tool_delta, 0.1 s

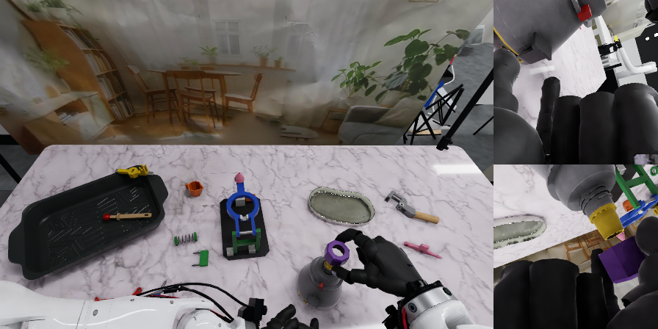R 193 527 231, -83 50 23, -29 -4 -96, 39, tips -23 -122 188, -8 -178 199, -24 -135 99, -2 -129 88, 10 -129 84. L 130 656 155, 44 52 74, 87 -4 -49, 33, tips -18 134 199, -4 172 191, -23 135 90, -9 132 79, 7 126 76. Camera 705, 0 73 68, 100 -1 0

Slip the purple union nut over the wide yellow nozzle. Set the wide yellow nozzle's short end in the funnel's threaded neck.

R500500500500500500485t499500500i500500500 L495503504499502504499t500500500i500500500
